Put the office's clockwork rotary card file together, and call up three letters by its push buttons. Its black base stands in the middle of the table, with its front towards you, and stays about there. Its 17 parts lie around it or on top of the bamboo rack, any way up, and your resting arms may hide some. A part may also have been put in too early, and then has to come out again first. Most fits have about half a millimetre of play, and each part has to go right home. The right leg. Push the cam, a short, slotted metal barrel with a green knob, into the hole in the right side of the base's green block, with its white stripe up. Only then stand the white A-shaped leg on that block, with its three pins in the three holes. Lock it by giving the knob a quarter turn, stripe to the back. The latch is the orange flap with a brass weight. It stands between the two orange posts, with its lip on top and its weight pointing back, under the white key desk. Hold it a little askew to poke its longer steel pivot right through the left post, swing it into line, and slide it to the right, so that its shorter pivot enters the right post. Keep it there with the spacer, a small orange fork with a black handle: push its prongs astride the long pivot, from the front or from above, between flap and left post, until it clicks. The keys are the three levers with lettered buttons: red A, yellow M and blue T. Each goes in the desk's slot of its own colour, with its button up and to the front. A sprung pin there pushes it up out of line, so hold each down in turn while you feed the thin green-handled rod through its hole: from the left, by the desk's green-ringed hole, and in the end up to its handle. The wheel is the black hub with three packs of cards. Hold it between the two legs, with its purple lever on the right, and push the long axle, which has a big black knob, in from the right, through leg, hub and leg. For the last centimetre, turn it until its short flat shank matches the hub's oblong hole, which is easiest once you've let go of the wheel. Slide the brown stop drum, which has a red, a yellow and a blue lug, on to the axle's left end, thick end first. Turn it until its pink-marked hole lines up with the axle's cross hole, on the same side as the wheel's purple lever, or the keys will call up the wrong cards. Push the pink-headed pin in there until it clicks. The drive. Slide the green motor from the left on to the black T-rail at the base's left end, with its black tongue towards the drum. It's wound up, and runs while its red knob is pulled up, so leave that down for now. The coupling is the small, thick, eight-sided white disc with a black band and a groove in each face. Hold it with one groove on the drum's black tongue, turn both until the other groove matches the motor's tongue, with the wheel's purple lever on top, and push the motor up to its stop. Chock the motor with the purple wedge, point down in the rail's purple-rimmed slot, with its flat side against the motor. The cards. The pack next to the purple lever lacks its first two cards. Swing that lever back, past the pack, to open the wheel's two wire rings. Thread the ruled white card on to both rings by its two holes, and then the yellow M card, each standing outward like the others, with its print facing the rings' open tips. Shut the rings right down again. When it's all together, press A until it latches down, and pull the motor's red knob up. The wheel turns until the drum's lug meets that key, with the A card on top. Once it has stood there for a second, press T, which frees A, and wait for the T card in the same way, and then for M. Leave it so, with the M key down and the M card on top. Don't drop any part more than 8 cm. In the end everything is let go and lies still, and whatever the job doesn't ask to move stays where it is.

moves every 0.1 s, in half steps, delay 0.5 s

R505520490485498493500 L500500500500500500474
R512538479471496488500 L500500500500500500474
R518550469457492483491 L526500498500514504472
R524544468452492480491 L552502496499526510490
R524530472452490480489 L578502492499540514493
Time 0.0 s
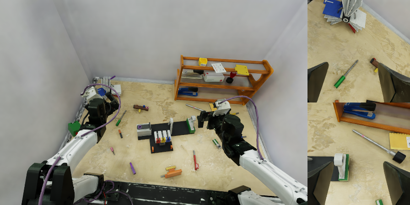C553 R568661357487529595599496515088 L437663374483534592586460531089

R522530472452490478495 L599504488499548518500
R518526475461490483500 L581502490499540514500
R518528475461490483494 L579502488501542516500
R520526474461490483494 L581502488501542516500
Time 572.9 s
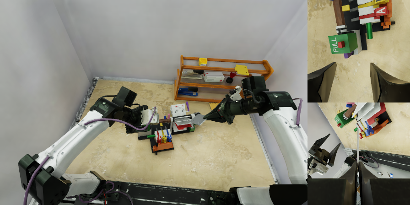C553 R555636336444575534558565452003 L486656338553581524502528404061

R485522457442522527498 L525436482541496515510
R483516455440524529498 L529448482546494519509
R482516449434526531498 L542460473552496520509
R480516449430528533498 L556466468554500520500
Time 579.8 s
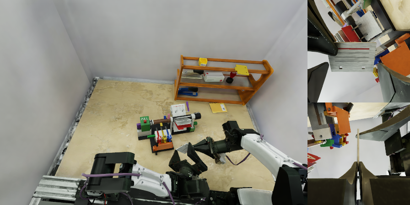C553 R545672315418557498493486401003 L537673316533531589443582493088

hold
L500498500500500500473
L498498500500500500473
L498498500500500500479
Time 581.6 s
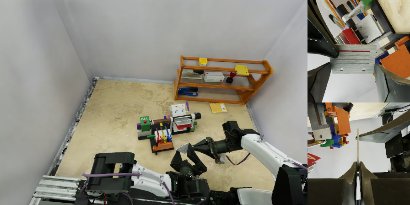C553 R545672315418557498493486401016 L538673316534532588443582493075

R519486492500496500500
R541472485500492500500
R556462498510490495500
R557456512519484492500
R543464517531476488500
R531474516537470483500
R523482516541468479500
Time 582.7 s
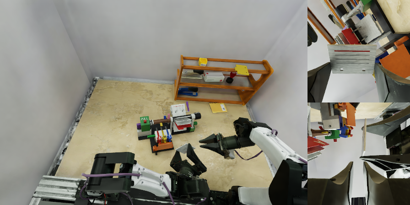C553 R555666318420559501496497400017 L538673316534532588443582493075

R527488532544468475500
R527486534546468474500
R527486536546468472500
R527486538546468472500
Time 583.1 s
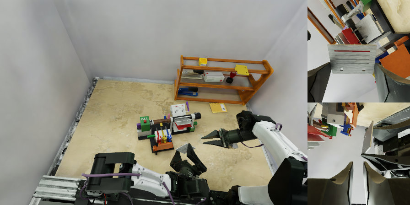C553 R558664322425566504510517402017 L538673316534532588443582493075

R527486540546466470500
R529488542548466470500
R529486544548466468500
R530486546550466468500
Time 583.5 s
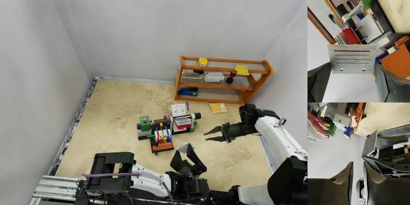C553 R562661326432573510527537411017 L538673316534532588443582493075

R528484550550466466500
R528484552550466466500
R526484552549466464500
R526482554551466464500
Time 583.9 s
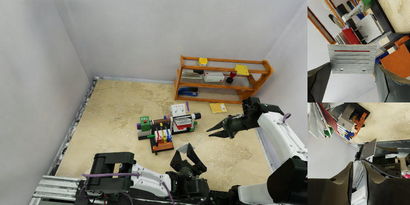C553 R565659331440578516543549424017 L538673316534532588443582493075

R528480556551466462500
R529476558551466460500
R529472562553468460500
R529470562553468458500 L491484511495490486490
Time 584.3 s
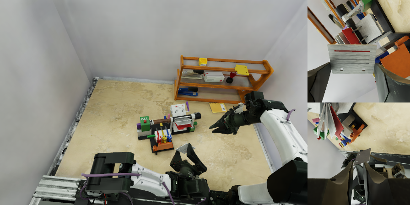C553 R569657335447581524557555439017 L538673316534532588443582493075

R531470562553468458500 L480470522490480473490
R531464564555470456500 L474450532485472459490
R531458566557470456500 L471434540484468449490
R531452568557470454500 L469432540484466447490
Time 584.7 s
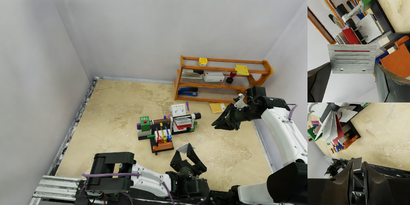C553 R572656340455583532572555459017 L538673316534532588443582493075

R531446568559472453500 L467438539484466449490
R531442570558472451500 L467444539484466451490
R531440570558474451500 L467446537484466453490
R531438570556474450500 L467444537484466453490
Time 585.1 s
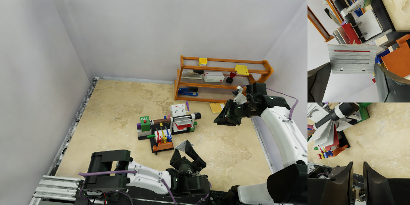C553 R576656346464584541586547480017 L535667319530532590455588484075

R533440570556476450500 L469442537484466451490
R533440570554478448505 L471446536486468449490
R533440570554478448505 L473452536486468449490
R531446566552480446500 L477460536486468449490
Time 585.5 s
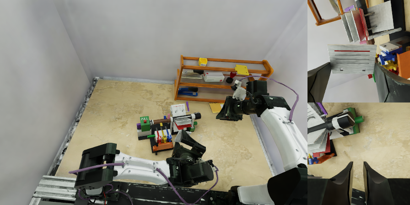C553 R580654351472581551594534497017 L532658325525532591477594473075

R533450564550482446500 L485464535486468447490
R533448564550484446500 L489474535488468447490
R533440566550486444500 L495484537488468449490
R533434568552488444500 L499500536488468451490
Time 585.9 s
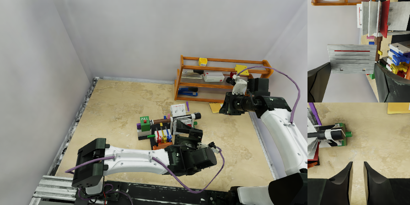C553 R584649358483574565598510514021 L528647332517533593508593465075

R531430566552490444500 L507510538488468451490
R533430566552492442500 L515526539488468453490
R533426564550494442500 L519536539489468455490
R535422564550496442500 L523540540490468455490
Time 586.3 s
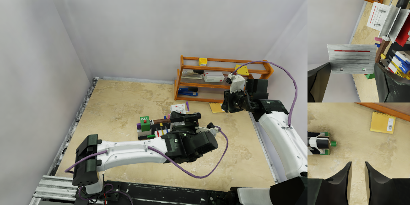C553 R588647364491566575596486523022 L525638338511534593537586464075

R535418564550498442500 L523542540492468454490
R535420562550502442500 L525546540494466452490
R533422562548504442500 L527550542494466452490
R533424562546506440500 L531554542494466452490
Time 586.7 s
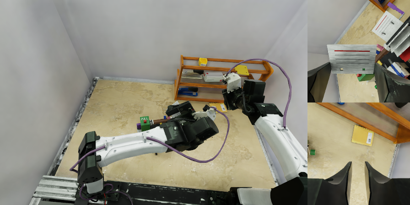C553 R592645370501555583588460526022 L524634344506535594562572469075

R533426562544508440500 L531558542494464452490
R535432560542512441500 L531560542494464452490
R532432556542514443500 L531562540494464452490
R534430554540516443500 L529562540494464454490
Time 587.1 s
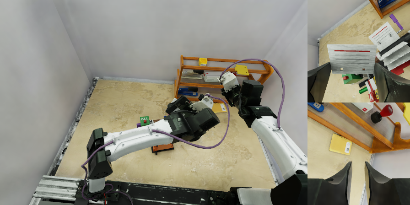C553 R596640376509542590577439521022 L526636349500536593579557478075

R532426552540518445500 L529562540494464454490
R530436552536520449500 L531562544494466454490
R528448552531520454500 L531564544497468456490
R519454535526516468500 L527568538497474466490
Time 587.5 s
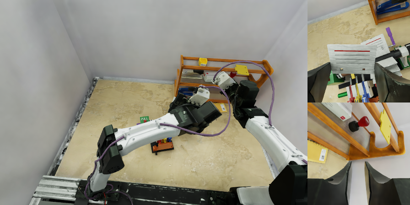C553 R601636383519526595558419511022 L529640355494538592593536491075

R512450519525512480500 L522570530496482476490
R504434506525508490500 L515570519497488488490
R500432502526506494500 L513566513498494494490
R498444502522504496500 L511564511
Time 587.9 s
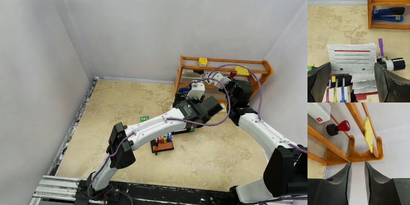C553 R606634392529510595533406500022 L534644363488542590599510508075

R498450502520504498500 L509562509
R498454502518504499500 L507548510500496500490
R496464502514502501500 L507542510
R496472504510500501500 L503540510
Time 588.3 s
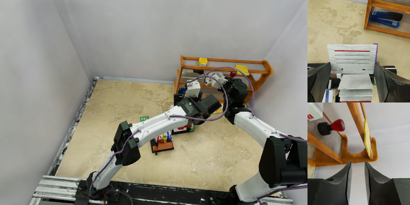C553 R607635395532506594526403497022 L535648365486543589599500515075

R498486504 L501542510498496500490
L501536510
R500506502 L503524510
R500510502 L505524508
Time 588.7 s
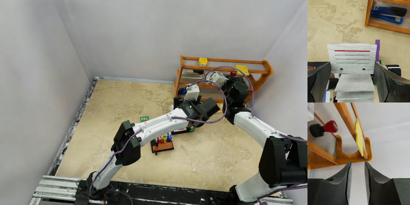C553 R607630394534499594524403490022 L535654365486544589599501515075

R500510502 L504524506
R500510502 L504524506
R500508502 L504524506
R500508500 L504524506
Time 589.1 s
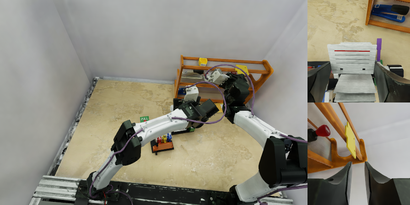C553 R607627395534496594524404487022 L535657366485545588599502516075

R500506500 L504522506
R500506500 L502522504
R502506500 L500520502
R502504500 L500510500
R502504500
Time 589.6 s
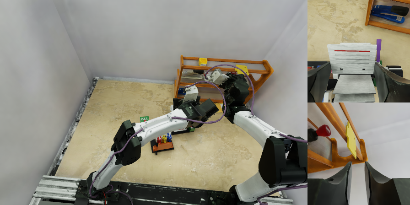C553 R607627395534496594524404487022 L535656366485544588599500517075

hold
hold
hold
L500498502
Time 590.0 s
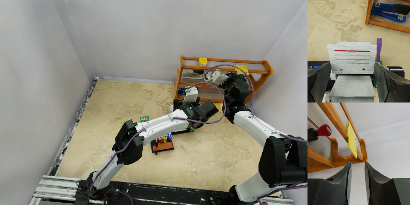C553 R607628395534496594524404488022 L535659367484545588599501517075

L500500504502500500490
L500502504
L500504506
L496508506
L496508506
L496508504502500504490
L496504504
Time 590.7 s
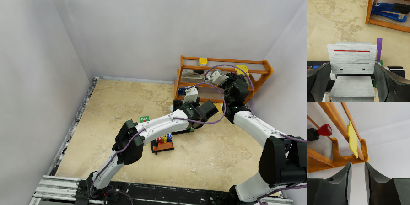C553 R607628395534497594525404488022 L536660367484545588599501517075

L498504504
L498502502
L498502504500502504490
L496504506
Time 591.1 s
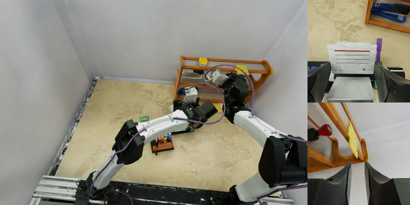C553 R607628395534497594525404488022 L536661368484545588598500518075

L495508508496502504490
L493510509494502504490
L493512511494500504490
L493512511492500505490
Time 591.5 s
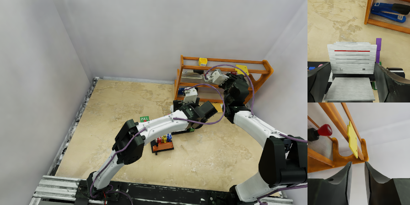C553 R607628395534497594525404488022 L536662368485544588598499518075

L493512511494500504490
L493512509494502504490
L493510509494502504490
L493510509494502504490
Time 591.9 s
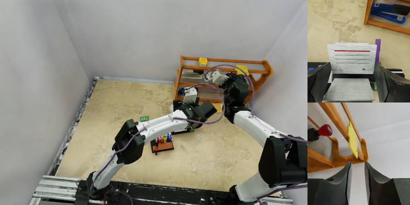C553 R607628395534497594525404488022 L536662368485545588598499518075

L493510509494500504490
L492510507
L494510506
L494508506
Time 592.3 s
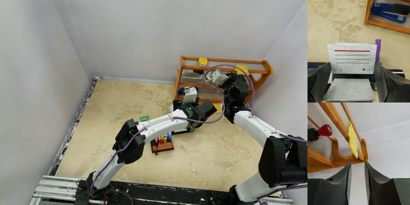C553 R607628395534497594525404488022 L536662369485545588598499518075

L494508504
L494508504
L494508504
L494508504
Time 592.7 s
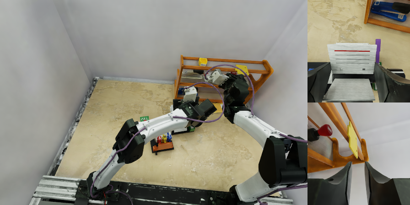C553 R607628395534497594525404488022 L536662369485547587599500517075

L494508502
L494508502
L494506502
L494508502
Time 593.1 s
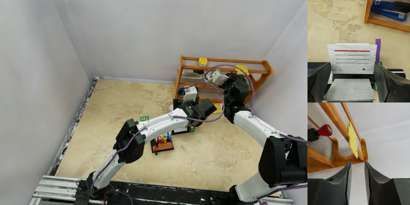C553 R607628395534497594525404488022 L536662369485547587599501517075

L496506502
L494506502
L494506502
L496506502
L494504502
L494502502
L492502503
L492500503
L490500503
L490500503
L490500503
L488500503
L488502505
L490504505
L490506507
L490508507
L490508507
L490506507
L490506507
L490506507
L490506507
L490506507
L490506507
L490506507
L490506507
L490506507
L490506507
L490506507
L490506507
L490504501496498502490
L488502495492498503490
L489496491490498501490
L491490489490498501490
L495484488492498499490
L497480490496498496490
L495482492
L494486496
L494486496
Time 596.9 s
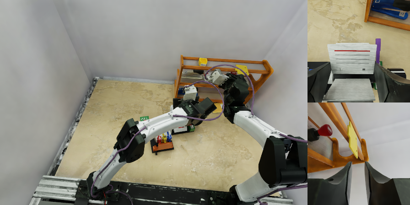C553 R607628395534497594525404488022 L536662369485550585599501516075

L494486496
L494486494
L494486494
L494486496
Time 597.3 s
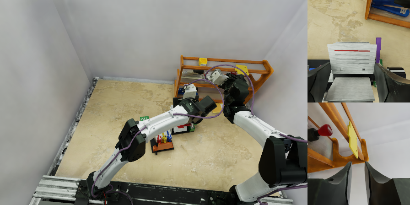C553 R607628395534497594525404488022 L536662369485553584599501516075

L494486494
L494488494
L496488496
L496488496
L496488496
L496488496
L496488496
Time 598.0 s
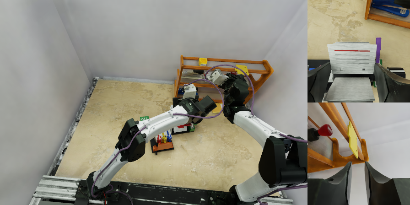C553 R607628395534497594525404488022 L536662369486553584599501517075

L496490496
L498490498
L498490498
L500490500
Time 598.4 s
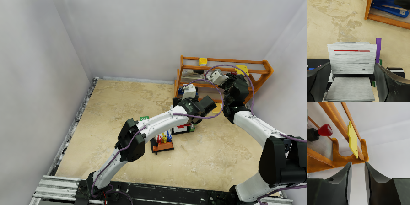C553 R607628395534497594525404488022 L536662369486552584599500517075

L500490500
L500490500
L502490500
L502490502
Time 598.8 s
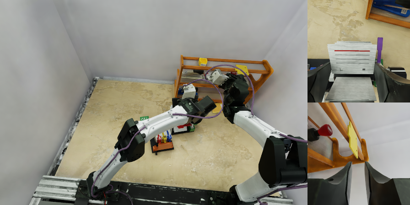C553 R607628395534497594525404488022 L535662369485553584599501517075

L502492502
L502492502
L502492502
L504492502
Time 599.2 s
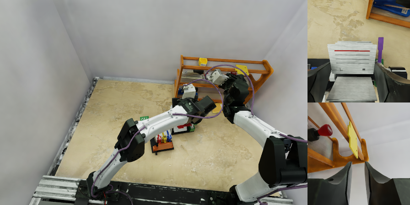C553 R607628395534497594525404488022 L535662369485553583599501517075

L504492502
L504494500
L504494500
L504494500
L504494500
L504494500
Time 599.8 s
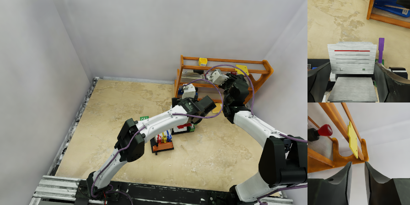C553 R607628395534497594525404488022 L535662369484552584598501518075

L506496500
L506498500
L506498500
L506500500
L510492495504500500490
L511488491510500499490
L513484485514500499490
L510488479514500501490
L514492471514504503490
L519496466512506503490
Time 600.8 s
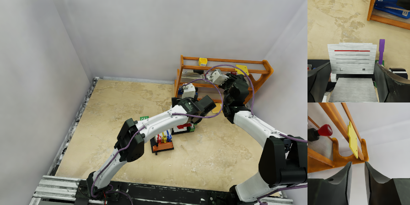C553 R607628395534497594525404488022 L534661369484552584598501518075

L516502473508506503490
L515506483506504502490
L509512489
L506516494
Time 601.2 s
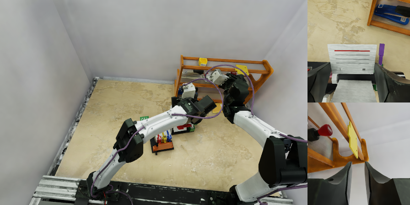C553 R607628395534497594525404488022 L534658369483546587598500520075

L506518496
L504518498
L502518500
L500518502500500504490
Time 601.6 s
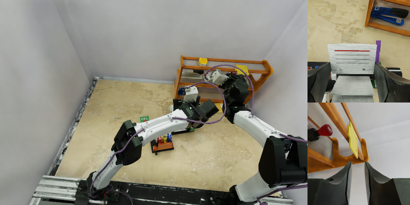C553 R607628395534497594525404488022 L535657367484543589598499518075

L500518502
L500518500
L502518500
L500520498
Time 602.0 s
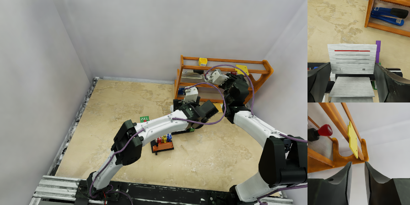C553 R607628395534497594525404488022 L535658367484542589598499518075

L500518496
L500520496
L500520496
L500518496
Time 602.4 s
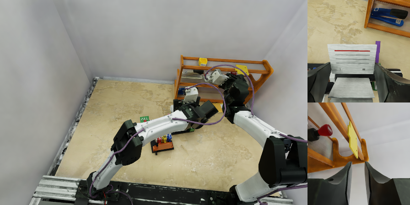C553 R607628395534497594525404488022 L536658367484541590598499518075

L502510498
L504506498
L504506498
L504506498
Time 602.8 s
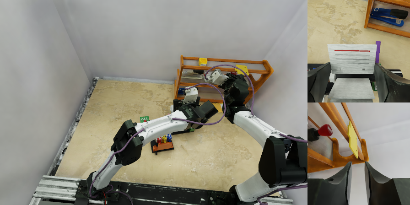C553 R607628395534497594525404488022 L535659367484541590598500518075

L502504500
L500504500
L500506500
L502504500
L502504500
L500504500
L500504500
L500504500
L502504500
L502506502
L502506504
L502508504
L502508504
L504508504
L502508502
L502508502
L502510502
L502510502
L502510502
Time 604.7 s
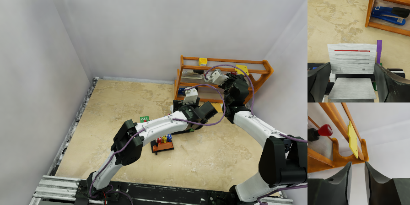C553 R607628395534497594525404488022 L535660367484541590598500518075

L500510502
L500508502
L500508500
L500506500
hold
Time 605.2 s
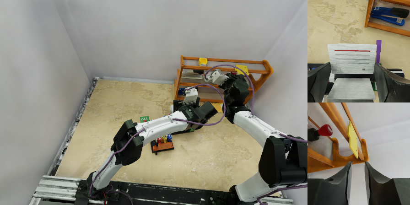C553 R607628395534497594525404488022 L536660367484541590598500517075

hold
hold
hold
L498500502
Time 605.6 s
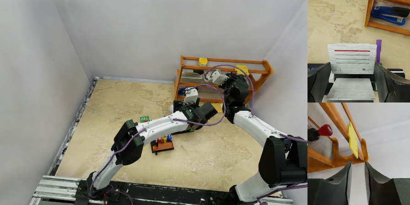C553 R607628395534497594525404488022 L536661368484541590598501517075

L498502502
L498502504
L498502504
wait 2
L502500500
hold
L500500500
